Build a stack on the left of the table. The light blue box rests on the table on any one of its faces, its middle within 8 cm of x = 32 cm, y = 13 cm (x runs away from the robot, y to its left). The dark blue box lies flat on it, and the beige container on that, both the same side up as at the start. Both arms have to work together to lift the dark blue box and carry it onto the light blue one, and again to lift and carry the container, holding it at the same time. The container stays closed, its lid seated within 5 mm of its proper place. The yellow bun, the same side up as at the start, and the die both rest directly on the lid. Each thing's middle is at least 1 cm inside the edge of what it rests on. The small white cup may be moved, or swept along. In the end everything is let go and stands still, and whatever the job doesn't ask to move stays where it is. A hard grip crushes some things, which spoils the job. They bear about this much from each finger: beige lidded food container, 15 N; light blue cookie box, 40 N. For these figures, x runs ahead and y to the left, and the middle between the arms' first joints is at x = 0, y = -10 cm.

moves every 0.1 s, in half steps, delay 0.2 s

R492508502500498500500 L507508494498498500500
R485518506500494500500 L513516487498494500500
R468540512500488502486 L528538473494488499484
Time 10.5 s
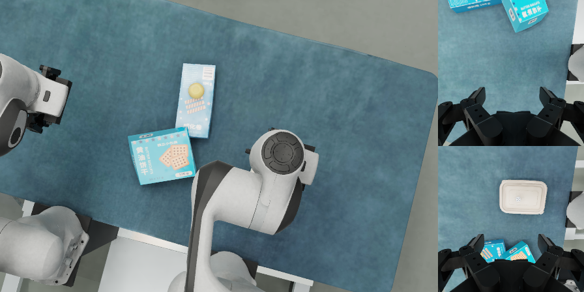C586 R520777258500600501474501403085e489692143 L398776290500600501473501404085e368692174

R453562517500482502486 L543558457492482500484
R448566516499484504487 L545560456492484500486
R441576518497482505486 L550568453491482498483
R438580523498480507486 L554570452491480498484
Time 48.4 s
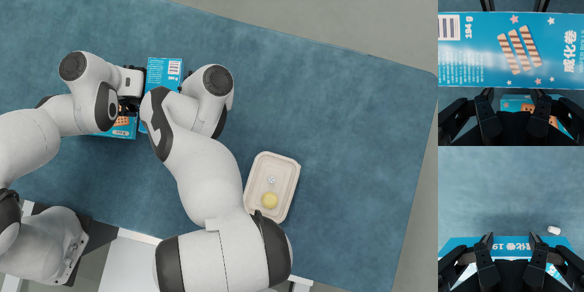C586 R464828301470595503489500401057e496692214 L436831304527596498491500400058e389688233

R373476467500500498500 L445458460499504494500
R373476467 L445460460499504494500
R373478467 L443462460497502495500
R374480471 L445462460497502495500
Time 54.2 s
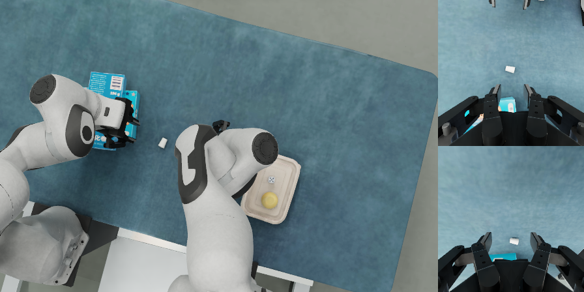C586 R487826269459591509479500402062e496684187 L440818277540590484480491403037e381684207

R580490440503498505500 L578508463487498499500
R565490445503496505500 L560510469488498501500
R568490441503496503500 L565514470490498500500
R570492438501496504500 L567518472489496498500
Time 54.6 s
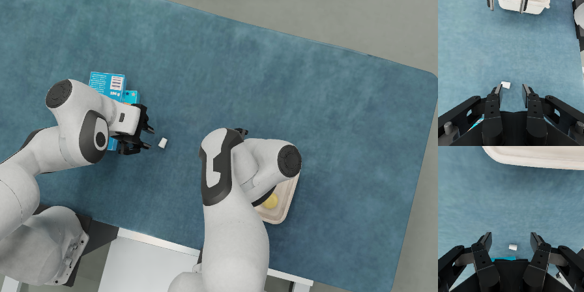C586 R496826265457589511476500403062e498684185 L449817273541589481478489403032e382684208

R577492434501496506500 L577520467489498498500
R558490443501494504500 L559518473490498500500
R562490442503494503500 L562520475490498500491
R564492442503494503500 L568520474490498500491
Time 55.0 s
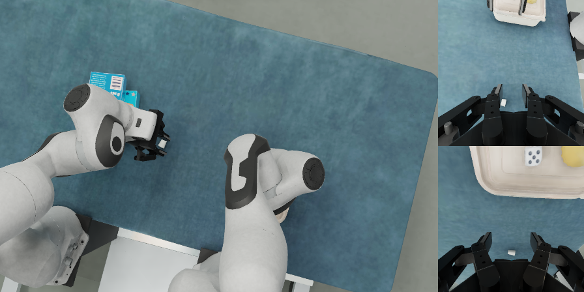C586 R509827259454588512474500404062e500684183 L460818268544587476476486404032e386684212

R571494438501496506500 L577520469490498500492
R555492446501496506500 L562518475492498500500
R559494447501496506500 L564518474492498500495
R564496448501494506500 L568518476492498500500
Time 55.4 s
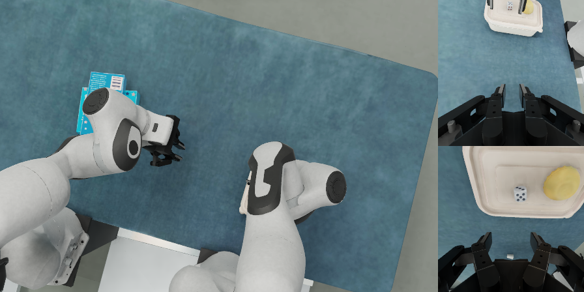C586 R519827253453587514472501404062e502684182 L470820264545585473475483405023e390685217

R575498445501494506500 L577518471489498498500
R559500455499494506500 L562516477492498500500
R563504454498494507500 L566518476492498500495
R566508451498492509500 L570518475492498500495
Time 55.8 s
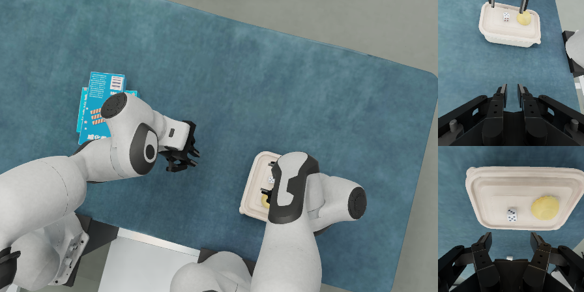C586 R529826248451586518470502405062e505684182 L480822259547583470473481406018e394686222

R578510447498492509500 L579518471489498498500
R563510452498492509500 L564516476492496500500
R561510453496494507500 L561516479492496500500
R551510455496492507500 L555516483492496502500
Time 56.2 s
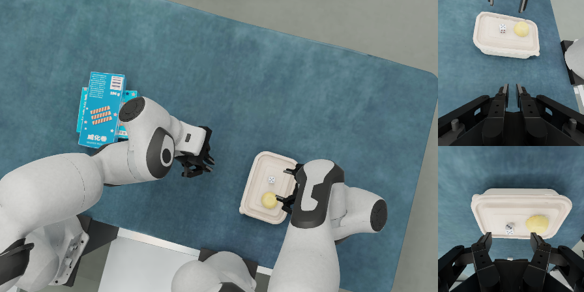C586 R540826244449584519468503405062e508684183 L491823255548581467471479407013e399688226

R546508458496492507500 L552512484494498501500
R542506459496492507500 L548510486494498501500
R536506461498492507500 L540508488494496501500
R529504464498490507500 L533508490494496501500
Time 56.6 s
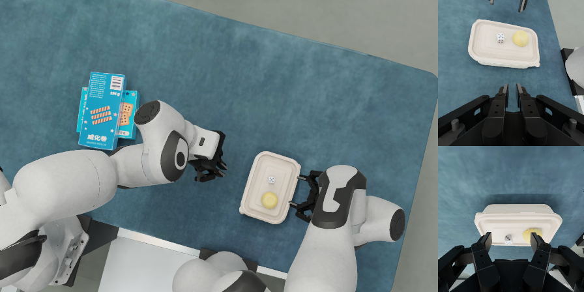C586 R547827240448583520467502406062e513685187 L498825252548580464470477407013e403690230

R521504466497490505500 L527506492496496501495
R517502467497490505500 L523506494496496501495
R515502470497490505500 L521504495496496501495
R513502468497490505500 L521504495
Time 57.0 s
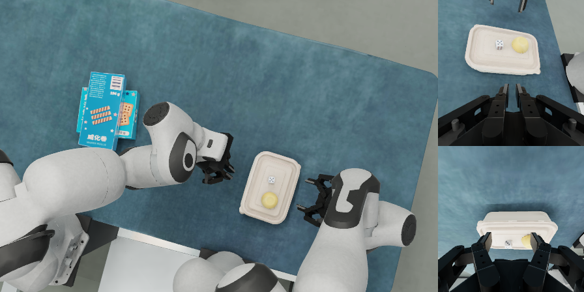C586 R552828238447583520467502406062e515686189 L502826251549579463470476408008e406692232

R515502468497490505500 L521504493
R511502469497490505500 L517504494
R506500472497490505500 L511502495
R500500473497490505500 L508500498
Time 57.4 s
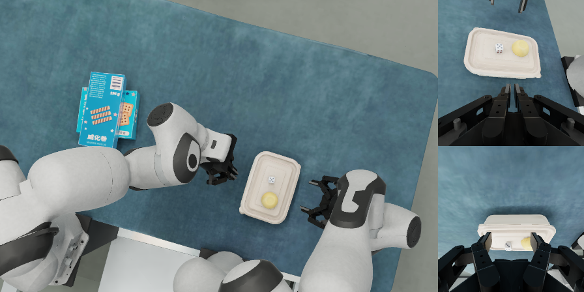C586 R554828237447582521467502406062e517686190 L504826250549578463470475408008e407693233

R498500474497490505500 L504500501
R496500474497490505500 L504500501
R496500474497490503500
R498498476497492503500
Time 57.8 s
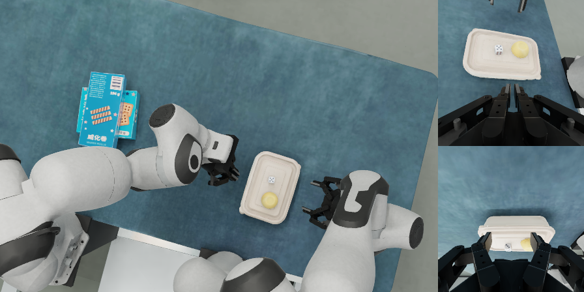C586 R555828237446582520467502406062e517687190 L505827250549578463469475408008e408693233

R498498476497492503500
R498498476497492503500
R496498476497492503500
R496498476497492503500
R497498480497492503500
